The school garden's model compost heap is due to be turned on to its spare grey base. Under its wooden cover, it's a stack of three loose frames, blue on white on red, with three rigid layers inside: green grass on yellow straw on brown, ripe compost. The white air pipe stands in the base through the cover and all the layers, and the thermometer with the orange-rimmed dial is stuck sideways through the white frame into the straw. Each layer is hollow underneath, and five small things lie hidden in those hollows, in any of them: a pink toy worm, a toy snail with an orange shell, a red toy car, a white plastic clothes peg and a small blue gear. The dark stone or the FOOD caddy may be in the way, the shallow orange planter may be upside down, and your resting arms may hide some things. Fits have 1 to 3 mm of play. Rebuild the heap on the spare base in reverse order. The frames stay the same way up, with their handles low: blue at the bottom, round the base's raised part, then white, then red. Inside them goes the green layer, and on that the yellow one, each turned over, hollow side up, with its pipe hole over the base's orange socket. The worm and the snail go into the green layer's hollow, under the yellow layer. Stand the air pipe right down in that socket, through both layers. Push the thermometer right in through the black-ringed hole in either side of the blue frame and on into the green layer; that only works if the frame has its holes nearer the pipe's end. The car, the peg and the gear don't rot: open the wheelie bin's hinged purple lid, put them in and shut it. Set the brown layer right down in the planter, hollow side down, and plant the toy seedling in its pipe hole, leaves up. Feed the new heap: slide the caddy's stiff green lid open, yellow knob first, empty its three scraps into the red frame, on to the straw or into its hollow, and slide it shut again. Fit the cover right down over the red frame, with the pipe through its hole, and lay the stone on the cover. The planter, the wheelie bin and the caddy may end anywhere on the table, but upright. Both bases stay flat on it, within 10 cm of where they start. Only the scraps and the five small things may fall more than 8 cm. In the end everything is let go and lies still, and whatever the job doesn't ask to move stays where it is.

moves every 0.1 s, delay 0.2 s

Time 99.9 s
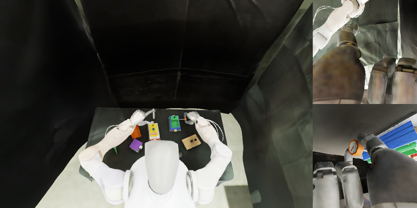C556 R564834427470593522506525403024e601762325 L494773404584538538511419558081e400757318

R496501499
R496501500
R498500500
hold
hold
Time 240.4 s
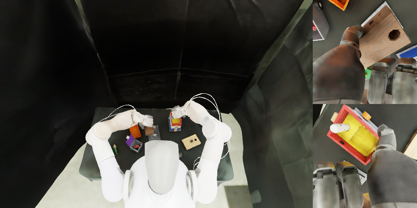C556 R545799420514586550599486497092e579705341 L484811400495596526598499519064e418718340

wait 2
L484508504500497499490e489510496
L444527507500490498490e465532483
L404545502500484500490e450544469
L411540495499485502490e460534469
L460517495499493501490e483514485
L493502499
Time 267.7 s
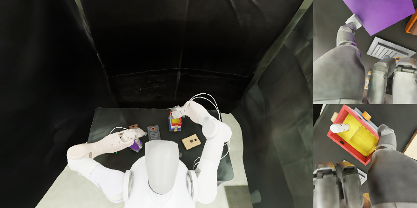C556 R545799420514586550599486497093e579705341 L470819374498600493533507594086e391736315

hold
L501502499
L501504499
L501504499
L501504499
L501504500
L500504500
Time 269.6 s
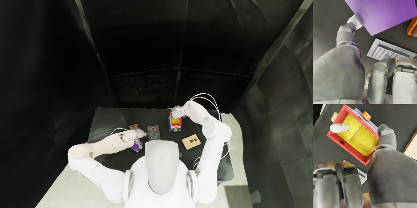C556 R545799420514586550599486497093e579705341 L470820373499600493533507594087e391737315

L500486500
L500482500
L500489500
L500497500
hold
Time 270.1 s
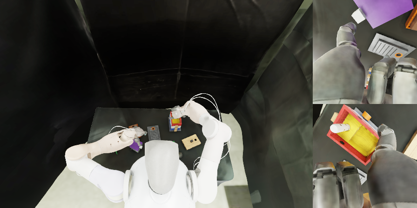C556 R545799420514586550599486497093e580704341 L470813373499600493533506594087e390735314

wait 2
R500498497499503502500e506499498
R498491489496509508500e520498492
R496481481493514514500e535498485
R494473478491515516500e541500480
R493470478492512515500e538502480
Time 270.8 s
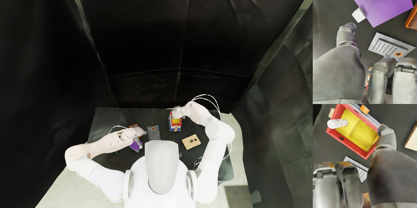C556 R543796415509590543599497485093e586704338 L470813373499600493533507594087e390735313

R495478485495508510500e525502485
R499491495498503504500e509501494
R500498499
hold
hold
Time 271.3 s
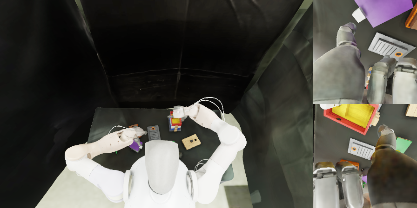C556 R540787408500593536596510473093e598705331 L470813373499600493533507594087e390735313

hold
R497502498499501502500e501502500
R491509493497504505500e503506501
R484518487495509509500e506512501
R479525480492513513500e509517501
R477529475489517515500e510521500
R478532470487521515500e512524499
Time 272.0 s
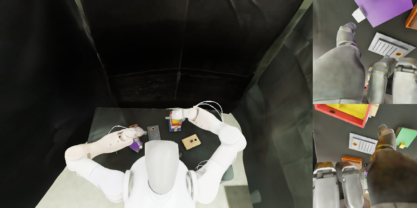C556 R533794403491595530589521461093e601710331 L470813373499600493533507594087e390735313

R481533466485523514500e513526497
R486534463484524512500e513527495
R491533461483525509500e513526493
R496531458482524505500e513524492
R501528459483522502500e511521491
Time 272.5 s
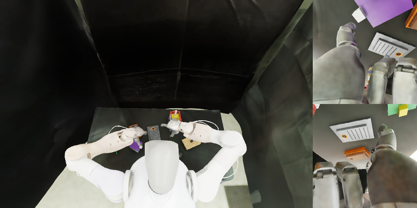C556 R522811384475596511556524421093e607722329 L470813373499600493533507594087e390735313

R503524461485519501500e510518491
R504519465487515499500e509515492
R505513473490511498500e506511493
R503508484494506499500e504506496
R501503494498502500500e501502499
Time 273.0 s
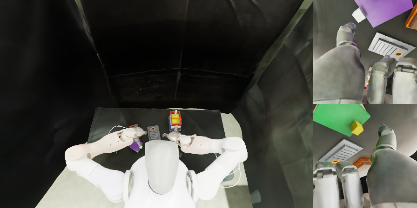C556 R522822364474596494527501404093e611731325 L470813373499600493533507594087e390735313

hold
hold
hold
hold
R500501500500500500460
R500503500500500500460
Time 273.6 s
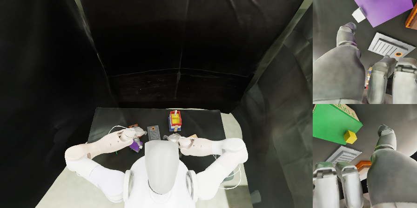C556 R522823363474596493525499403093e612732324 L470813373499600493533507594087e390735313

R500504500500500500470
R500503500500500500488
R500503500
R500504500
R500504500
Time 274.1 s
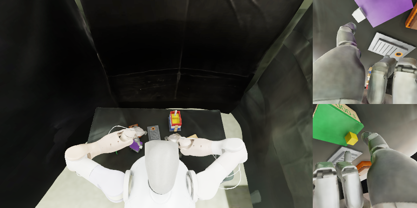C556 R522824363474596493525499403039e612733325 L470813373499600493533507594087e390735313

R500504499
R499504499
R499504500
R500504500
R500504499
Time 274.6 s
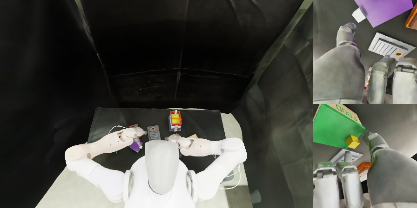C556 R522826363474596493525499403039e611734325 L470813373499600493533507594087e390735313

R500503499
R500502500500500500462
R499502500500500500462
R499501500500500500490
R500501499500500499490
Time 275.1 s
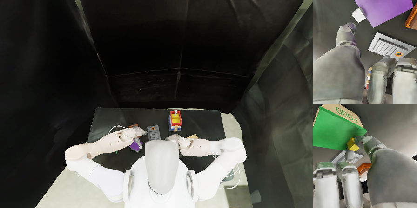C556 R522827363474596493525500403013e611734326 L470813373499600493533507594087e390735313

R501501499500500499490
hold
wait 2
R500499500
R500497500
R500495500
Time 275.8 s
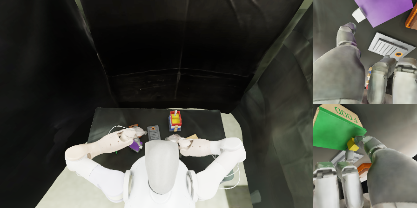C556 R522827363475596493525500403013e611734326 L470813373499600493533507594087e390735313

R500493500
R500490500
R500487501
R500492501
R500498501
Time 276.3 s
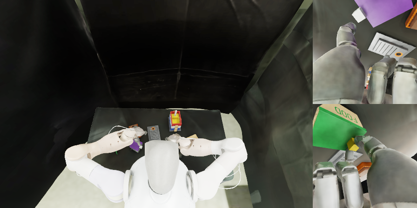C556 R522823363475597493525499403013e612733325 L470813373499600493533507594087e390735313

hold
hold
R497496507500501501490e499500501
R490485526501504503490e495500506
R480469546501508506490e489500511
R470454559501510509490e485500515
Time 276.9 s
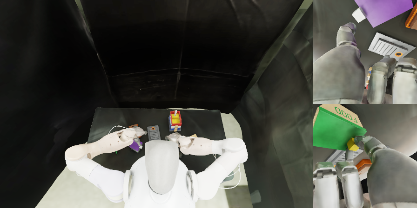C556 R521820368473596494522500402013e610732326 L470813373499600493533507594087e390735313

R463441562500510513490e482500517
R461432556498510516490e482500516
R464433544496508516490e483500513
R472443532497505514490e486500510
R483465516498503509490e492500506
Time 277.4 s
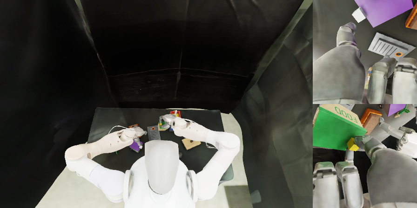C556 R504788399449586499502501400013e604732333 L470813373499600493533507594087e390735313

R493487505499501504490e497501502
hold
hold
hold
hold
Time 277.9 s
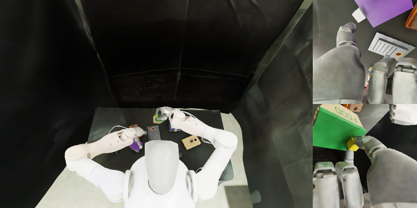C556 R499779404442582499500499400013e601732335 L470813373499600493533507594087e390734313

L500498501499500499500e500499500
L502490505497498495500e499498499
L506480509495495490500e499497498
L509469513493494485500e498496497
L511457517492494480500e498495497
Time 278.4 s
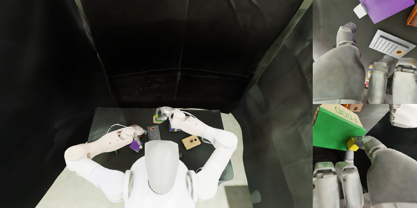C556 R499779404442582500500500400013e601732335 L472809375507599488530509595087e389734313

L512446519493493477500e497494496
L512438520495494475500e497494495
L511433519496495474500e498494496
L508432517498496475500e498494496
L504438514499498478500e498495496
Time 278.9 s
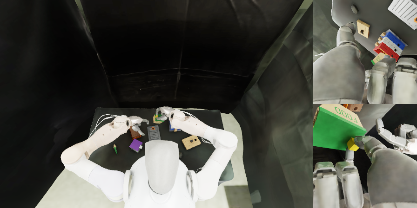C556 R499779404442582500500500400013e601732335 L479778384550583478524511596087e388731311

L501450510500499483500e499497497
L500470505500499490500e499498498
L500489502500499496500e500499499
L500498501
hold
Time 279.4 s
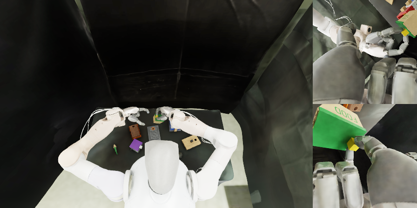C556 R499779404442582500500500400013e601732335 L481756389571567478524507597087e388729310

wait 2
L502501502500500498500e501501502
L508505506500499493500e503506505
L515510510499497487500e505512509
L518515515498495482500e507517512
L518520519499493480500e510522514
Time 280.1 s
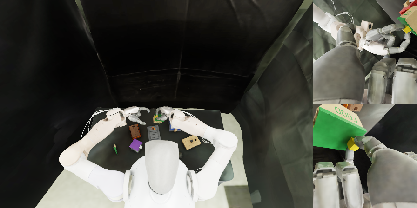C556 R499779404442582500500500400013e601732335 L484758391578559480522504597087e389733312

L516527520499490479500e512528513
L512533519499487479500e513531511
L508538517500486481500e514532509
L504541513500485484500e514532506
L501541508500485487500e514531502
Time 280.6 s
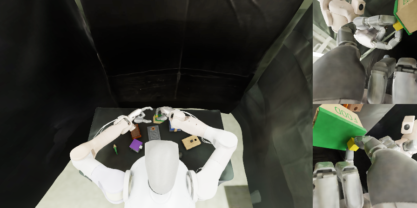C556 R499779404442582500500500400013e601732335 L491772402597524498502501600087e395746317

L499538504500486491500e512527500
L499531501500489495500e510520499
L500519499500494497500e506512499
L500506499e502505499
hold
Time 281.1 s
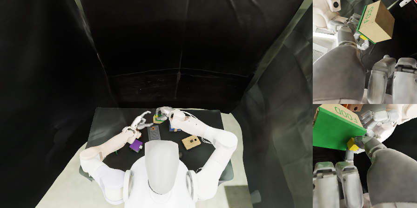C556 R499779404442582500500500400013e601732335 L490789405598509520480502598087e400758318

hold
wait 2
L504501501500500500492
L508501501500500500492
L509501500
L507501500
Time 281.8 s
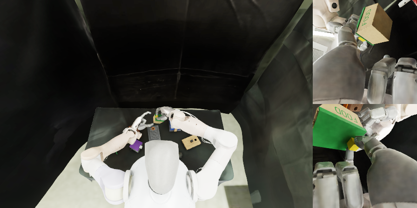C556 R499779404442582500500500400013e601732335 L491789405598508520480502598081e401760318

L507500501e503508497
L507500501e503509496
L506501500
L505501500499499501500
L505501501
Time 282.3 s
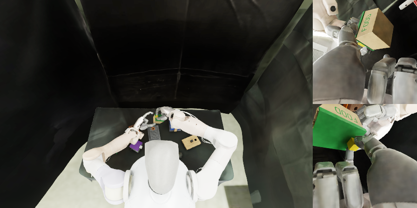C556 R499779404442582500500500400013e601732335 L495789405598508520480502598081e403762318

L504500501
L504500501e503507497
L504501501e503508497
L504502500
L504500500
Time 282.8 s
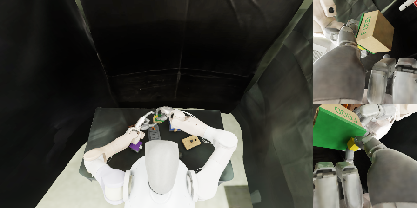C556 R499779404442582500500500400013e601732335 L497789405597509521479502598081e404764318

L504500500
L504501500
L504501501
L504500501
L505500500e503506498
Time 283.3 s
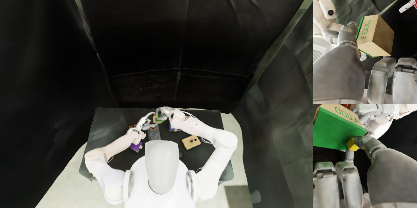C556 R499779404442582500500500400013e601732335 L499790405597509521479503598081e405765318

L503500500e503507497
L502501500500500500460
L501500500500500500460
L500500500500500500460
L500501500500500500460
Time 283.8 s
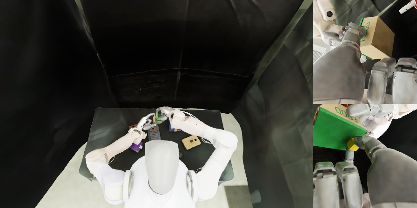C556 R499779404442582499500500400013e601732335 L500790406597509521478502598052e406767318

L500500500500500500460
L500500500500500500460
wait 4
R499499500 L502501500
R497499500 L503501500
R496498500 L504501500
R496498500 L504502500
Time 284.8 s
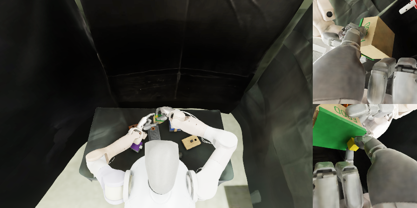C556 R499778404442582499500500400013e600732335 L501790406597509521478502598052e407767318

R497499500 L503501500
R497499500e497490502 L503501500
R496498500e496488503 L504501500
R496497500 L505501500
R496498500 L505502500
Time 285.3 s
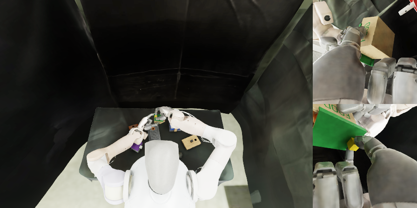C556 R497778404442582499500499400013e599730336 L502790406597509521478502598052e408768318

R497499500 L503501500
R497499500 L503501500e503506497
R497498500e496490502 L504501500e503506497
R497498500e496488502 L505502499
R496498500 L504501500
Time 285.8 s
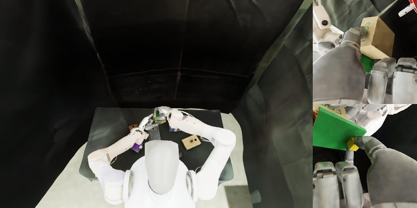C556 R495777403442582499500499400013e598729337 L504791406597509521478502598052e409769318

R497499500 L503501500
R497499500 L503501500
R497498500 L504501500
R496498500e495489502 L505501500
R496498500e494487502 L505501500
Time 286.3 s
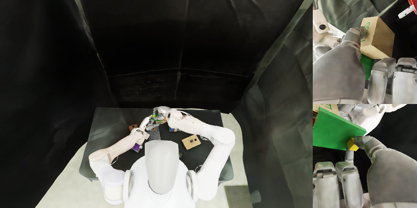C556 R494777403442582499500499400013e596726338 L506792406597509521478502598052e410770318

R497498500 L503501500
hold
hold
hold
hold
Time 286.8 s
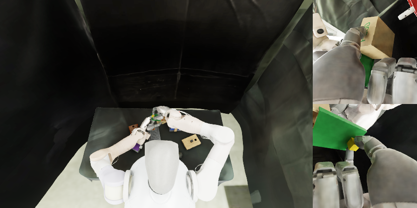C556 R492776403442582499500499400013e595723339 L507792406597509521478502598052e411770319

R501500500500500500514
R501500500500500500507
R501500500500500500510
R503501499500500500508
R504501499500500500512e500490499
R504501500500500500509e499489499
R503498500
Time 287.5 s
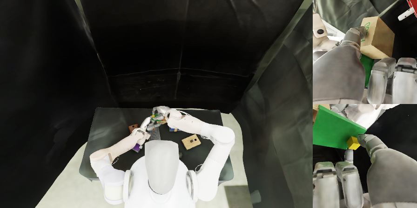C556 R494776403442581500500500400027e595722338 L507792406597509521478502598052e411770319

R503496499
R505494500
R507492500
R510488500e505487494
R512484501e506484493
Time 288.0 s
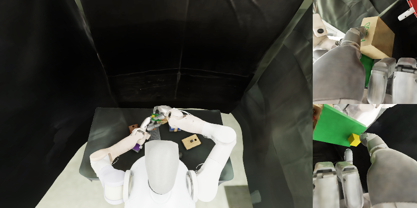C556 R495773403442581500500500400030e596718337 L507792406597509521478502598052e411770319

R507490501
R502499500
hold
hold
R501481503e499491498
